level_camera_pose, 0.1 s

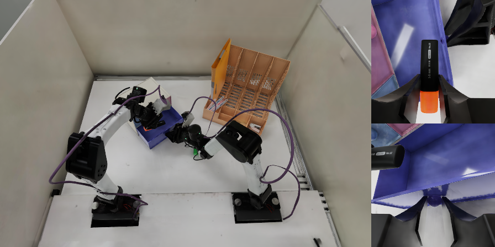R -72 919 507, -76 25 60, 62 58 53, 20. L -138 833 510, 50 82 27, 47 0 -88, 27. Camera 969, 1 85 52, 100 -1 0
R482730377424525560562558553020 L465708378550582527547500412027

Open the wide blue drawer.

R484729375425527561563558552000 L465709377549583528548501412000
